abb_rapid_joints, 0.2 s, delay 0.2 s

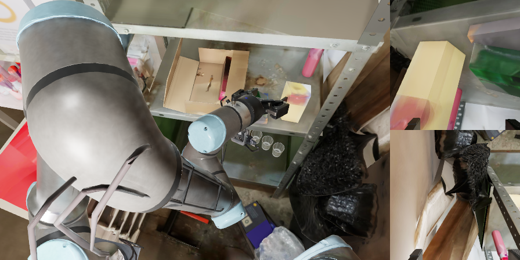R joints 44 -126 110 -94 -71 -41, 375 -373 421, 47 0 -88, 1 100 0, 88. L joints 36 -57 129 -223 -70 -26, 544 -67 116, 76 -47 -46, 40 88 -24, 88. Camera 66 -5 744, 46 19 -87, 21 -97 -10
T_ROB_R: MoveAbsJ [44.3,-126.1,109.5,-94.4,-70.5,-41.3], vmax, fine, tool0;
T_ROB_R: g_MoveTo 87.6;
T_ROB_L: MoveAbsJ [35.7,-57.3,129.0,-222.5,-70.2,-26.0], vmax, fine, tool0;
T_ROB_L: g_MoveTo 87.6;

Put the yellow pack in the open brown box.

T_ROB_L: MoveAbsJ [30.5,-54.6,124.8,-217.8,-65.6,-16.6], vmax, fine, tool0;
